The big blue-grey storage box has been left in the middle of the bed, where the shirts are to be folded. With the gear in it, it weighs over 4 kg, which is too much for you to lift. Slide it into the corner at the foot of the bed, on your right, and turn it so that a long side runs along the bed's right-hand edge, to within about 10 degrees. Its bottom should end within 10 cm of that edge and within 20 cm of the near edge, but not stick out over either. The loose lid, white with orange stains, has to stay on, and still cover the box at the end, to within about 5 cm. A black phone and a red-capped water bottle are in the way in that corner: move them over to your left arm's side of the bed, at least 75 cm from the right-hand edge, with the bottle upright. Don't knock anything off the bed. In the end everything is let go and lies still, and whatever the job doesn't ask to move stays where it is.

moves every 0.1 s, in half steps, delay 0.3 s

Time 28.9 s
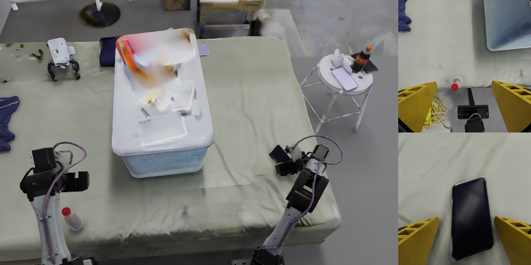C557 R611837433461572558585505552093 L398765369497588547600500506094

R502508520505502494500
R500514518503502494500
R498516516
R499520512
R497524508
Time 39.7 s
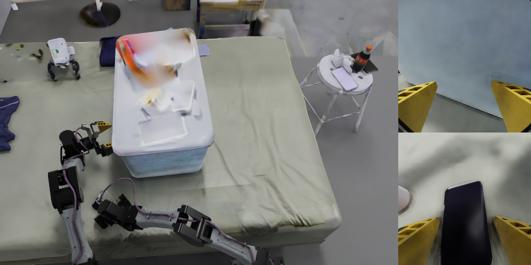C557 R416840373447568550567498575093 L420803442590500544544499410094

R503506492
R518470484496496498500
R533434475496496498500
R557422476496492498500
R570408485498488500500
R565396495501486508500
R558390506504484517500
R552384522505484525500
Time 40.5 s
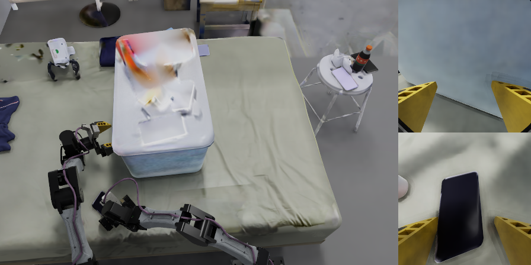C557 R421840371449572548566497575094 L420803442590500544544499410094

R547378529507484531500
R541378531510484533500
R535380528512484536500
R532384524512484536500
R535392526512484536500
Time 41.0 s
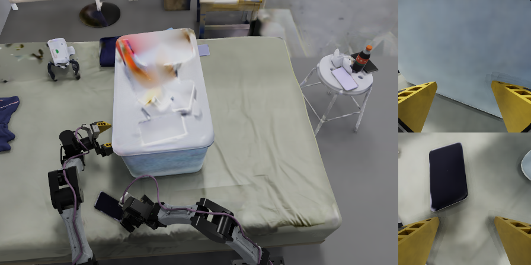C557 R444838369452579538557495582094 L420803442590500544544499410094

R537396530512484536500
R539400530514486536500
R539404532514486538500
R537406530516486538500
R537410532516488536500
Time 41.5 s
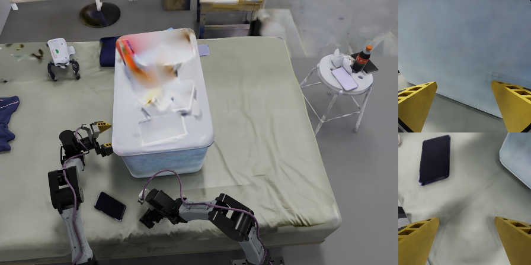C557 R462835372447578534551498586094 L420803442590500544544499410094

R537410534518488536500
R538412536520488536500
R540414537520490536500
R540418539520490534500
R540420541522490535500
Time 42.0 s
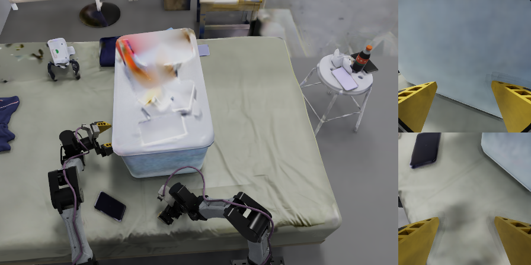C557 R479835376442575531548501588094 L420803442590500544544499410094

R540420542524492535500
R543422545524492535500
R543422547526492535500
R543420549526492535500
R543420553529494533500
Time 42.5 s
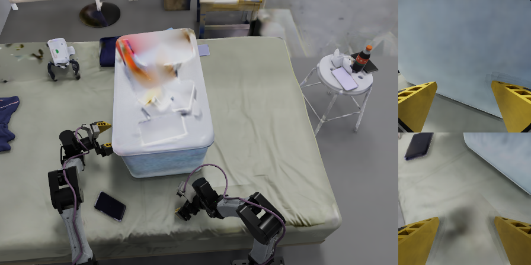C557 R496835380437571531548504588094 L420803442590500544544499410094

R542420557531494533500
R542420559533494532500
R542420563533492532500
R539422567533492532500
R539428569533492530500
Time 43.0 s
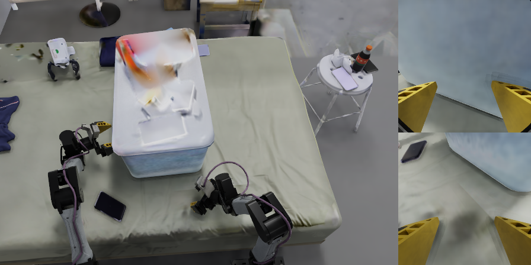C557 R510834387432565535550507586094 L420803442590500544544499410094

R534428576531490529500
R531420586535490530500
R528412594537490530500
R524410595537488530500
R520412595535486528500
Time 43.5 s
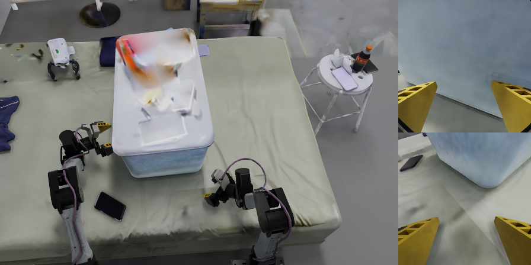C557 R524832398426553541553509584094 L420803442590500544544499410094

R518412596535484528500
R512412596535484526500
R508412595533482526500
R504412593531482526500
R500410593527480525500
